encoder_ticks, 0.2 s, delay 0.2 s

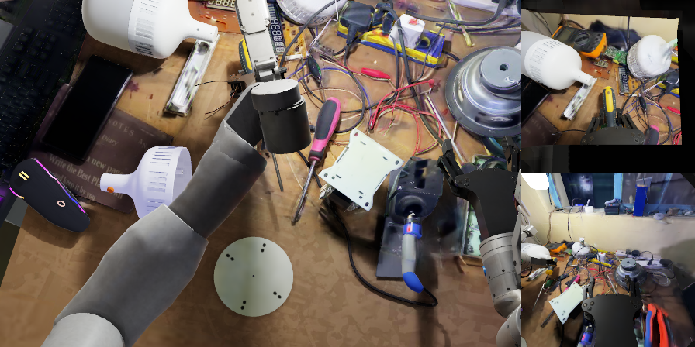R joints -22 9 3 -120 7 24 7, 462 -227 191, 95 16 -27, 16 -99 0, 72. L joints -37 -1 36 -65 -69 33 70, 589 86 75, 58 19 -79, 31 -95 1, 30. Camera 166 33 1009, 27 3 -96, 10 -99 0
1794,2153,2080,683,2133,2322,2132,72,1625,2032,2462,1310,1260,2422,2841,30

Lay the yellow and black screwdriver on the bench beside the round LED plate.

1794,2153,2080,683,2133,2322,2132,72,1738,2163,2496,1041,1201,2555,2828,0
